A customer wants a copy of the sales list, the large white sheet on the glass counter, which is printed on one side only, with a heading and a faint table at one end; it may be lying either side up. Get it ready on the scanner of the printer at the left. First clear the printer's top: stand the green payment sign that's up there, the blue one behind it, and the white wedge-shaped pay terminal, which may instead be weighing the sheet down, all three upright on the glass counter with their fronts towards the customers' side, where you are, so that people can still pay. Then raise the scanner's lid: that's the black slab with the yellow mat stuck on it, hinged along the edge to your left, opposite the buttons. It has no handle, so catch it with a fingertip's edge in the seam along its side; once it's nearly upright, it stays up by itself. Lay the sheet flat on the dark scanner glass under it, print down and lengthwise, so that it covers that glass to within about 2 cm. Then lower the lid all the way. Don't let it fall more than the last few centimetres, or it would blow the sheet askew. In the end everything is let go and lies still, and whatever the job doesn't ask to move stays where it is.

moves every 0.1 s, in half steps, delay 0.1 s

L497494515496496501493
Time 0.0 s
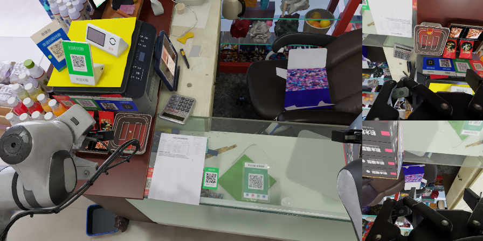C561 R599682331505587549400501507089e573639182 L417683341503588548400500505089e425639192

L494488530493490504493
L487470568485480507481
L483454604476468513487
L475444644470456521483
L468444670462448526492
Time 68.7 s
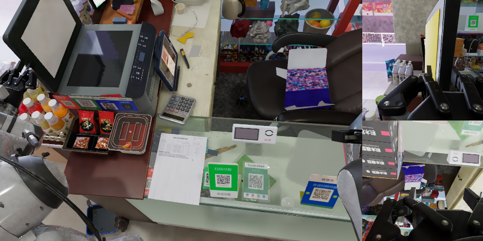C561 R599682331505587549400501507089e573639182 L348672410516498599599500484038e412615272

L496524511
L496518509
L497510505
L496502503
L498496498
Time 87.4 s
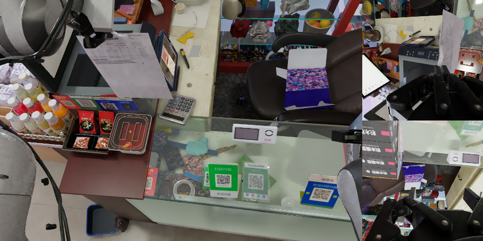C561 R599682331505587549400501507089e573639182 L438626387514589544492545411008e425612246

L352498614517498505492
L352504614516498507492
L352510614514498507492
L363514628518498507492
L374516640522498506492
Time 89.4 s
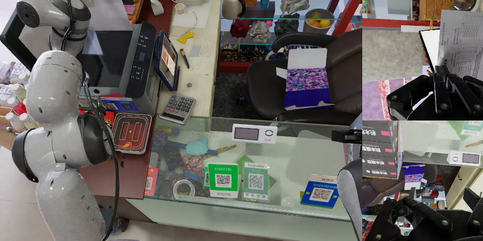C561 R599682331505587549400501507089e573639182 L397641482511528595498596472008e420638312

L495490534515500501492
L498484521511500502492
L503486516509500502492
L505492513507500503492
L504498511
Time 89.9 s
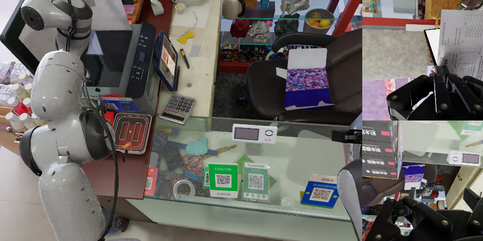C561 R599682331505587549400501507089e573639182 L396640486511522597499597478008e418644317

L504502511
L502504508
L501502504
hold
hold
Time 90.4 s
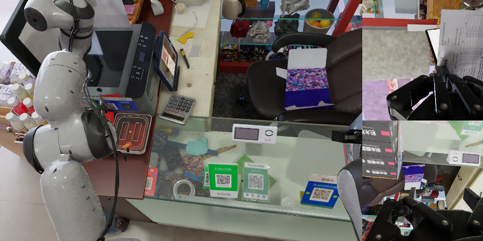C561 R599682331505587549400501507089e573639182 L397641488511520597498598480008e418646318

hold
hold
hold
hold
L501518485494500499492
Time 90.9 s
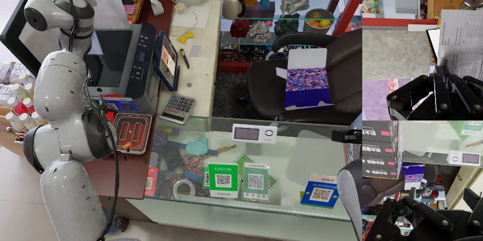C561 R599682331505587549400501507089e573639182 L397640488511520597498598480008e418646318

L498536472492500500492
L497550454486500501492
L495556434480500502492
L495558415472500504492
L495560399466500505492
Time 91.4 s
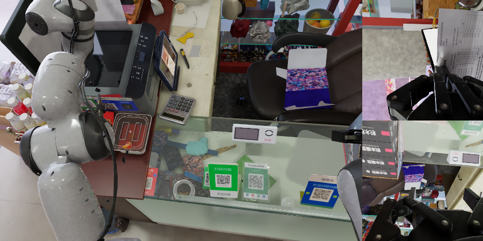C561 R599682331505587549400501507089e573639182 L396647484510525596498597475008e418641315

L495570385460500504492
L493582375454500503492
L491594365447500503492
L489602357445498501492
L488608351443498500492
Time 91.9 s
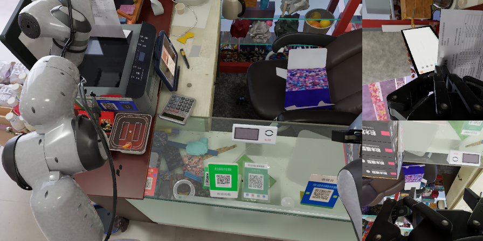C561 R599682331505587549400501507089e573639182 L395657472510543590493590458008e420631305

L487612349441496500492
L487618347439496500492
L487620349439494500492
L488622351439492500492
L486622354441492502492
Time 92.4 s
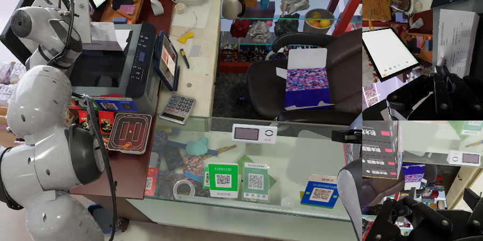C561 R599682331505587549400501507089e573639182 L393678450508572568489569428008e422623295

L485620360441492502493
L486618364443492502493
L486612372445492503493
L485606378448492505493
L485596389452492506493
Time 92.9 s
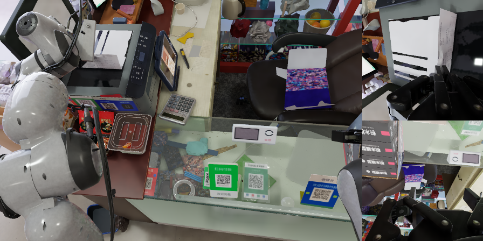C561 R599682331505587549400501507089e573639182 L392698433506589545487545412008e422621291

L484596391454490505493
L482612391452490504493
L484626393452490504493
L486622411458490503493
L490612433468492503493
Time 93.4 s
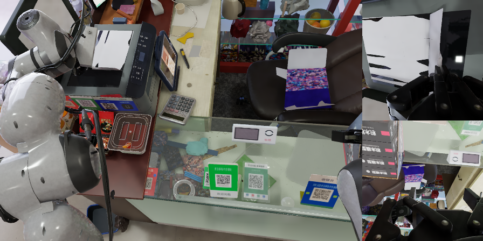C561 R599682331505587549400501507089e573639182 L390703422504596528486529405007e422621290

L490576459480492504493
L486530472489492504493
L485506477493492506493
L485502477493492506493
L485502477495492503493
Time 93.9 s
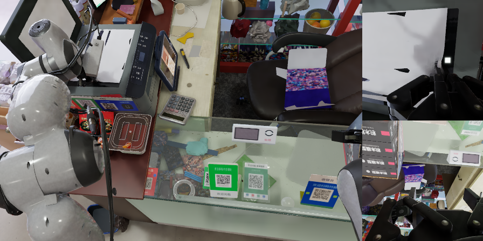C561 R599682331505587549400501507089e573639182 L391715418504598520487520403007e422622293

L489502478494494501493
L494502481496496501493
L499504486
L504504491
L505504495
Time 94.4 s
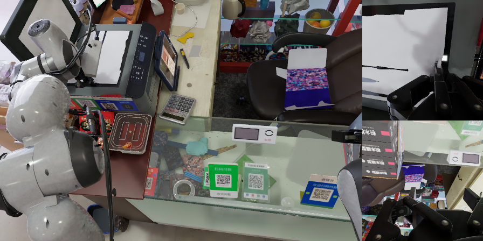C561 R599682331505587549400501507089e573639182 L389715415502598517490518402007e422622292

L505502497
L505498503
L504492507
L500500500500500500500
L500500500
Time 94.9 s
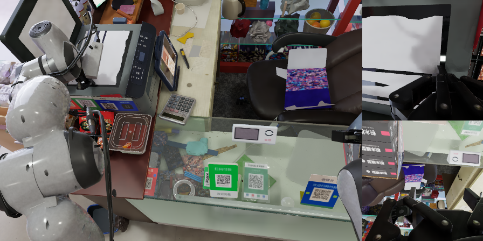C561 R599682331505587549400501507089e573639182 L389716414502599516490516402000e422622292

hold
hold
hold
hold
hold
